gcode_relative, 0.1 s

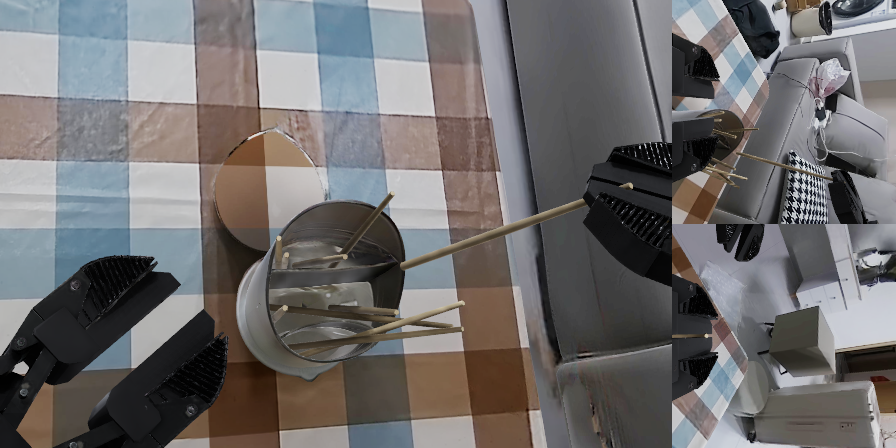R 413 -76 364, 48 82 -32, 82 -54 -17, 3. L 363 163 293, 60 -70 -39, -76 -65 0, 18. Camera 297 206 709, 25 -31 -92, -8 -95 30

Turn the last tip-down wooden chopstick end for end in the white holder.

T1 G91 G1 X-1.3 Y1.7 Z-6.0 A0.1 B0.3 C0.0 S0.0
T2 G91 G1 X0.0 Y0.0 Z0.0 A0.0 B0.0 C0.0 S18.6
